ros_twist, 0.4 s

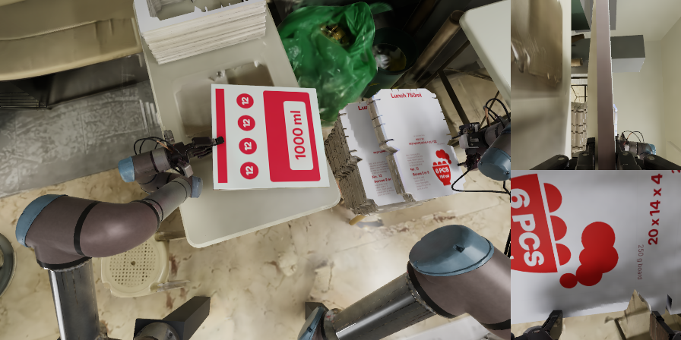R 673 -685 74, 10 0 -100, 99 11 10, 88. L 656 130 144, 38 -92 -11, 3 -11 99, 19. Camera 325 -28 1036, 26 4 -96, 4 -100 -3

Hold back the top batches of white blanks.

right_twist: {linear: {x: 0.000, y: 0.000, z: 0.000}, angular: {x: 0.00, y: 0.00, z: 0.00}}
right_gripper: {position: 0.088}
left_twist: {linear: {x: 0.001, y: -0.005, z: 0.000}, angular: {x: 0.00, y: 0.01, z: 0.00}}
left_gripper: {position: 0.000}
